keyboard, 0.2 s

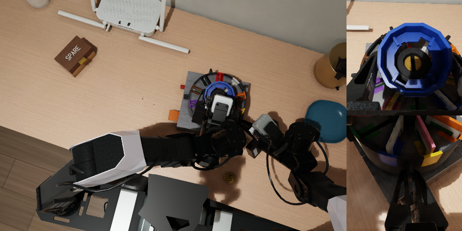R 190 833 164, -62 50 61, 70 0 72, 6. L 119 776 224, 23 41 88, 97 1 -26, 79. Camera 929, 0 98 22, 100 0 0

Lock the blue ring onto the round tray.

R> x6 L> w1 x41
